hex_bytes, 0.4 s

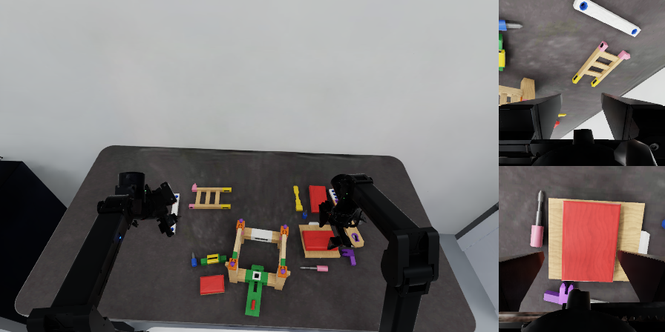R 267 813 401, -24 96 -17, -6 16 98, 86. L -222 705 427, 36 81 47, -53 -24 81, 46. Camera 886, 1 75 66, 100 -2 0

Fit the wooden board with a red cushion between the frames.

7EB87383280F82284C02C80B8018017FF8057FA763
